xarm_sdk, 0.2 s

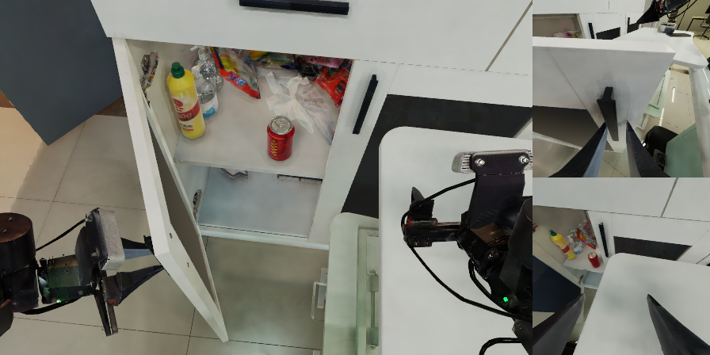R 338 -251 392, 84 14 -52, 16 -99 0, 86. L 230 136 317, 43 -81 -40, -89 -46 0, 24. Camera 76 -38 863, 48 6 -87, 11 -99 0
right.set_servo_cartesian([338.3, -250.6, 392.4, -179.9, -58.8, 9.2])
right.set_gripper_position(834)
left.set_servo_cartesian([230.3, 135.8, 316.6, -179.4, -66.4, -62.9])
left.set_gripper_position(232)

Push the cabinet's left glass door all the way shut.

right.set_servo_cartesian([338.2, -250.5, 392.4, -179.9, -58.8, 9.2])
right.set_gripper_position(849)
left.set_servo_cartesian([246.8, 112.5, 332.6, -179.7, -69.9, -58.6])
left.set_gripper_position(272)
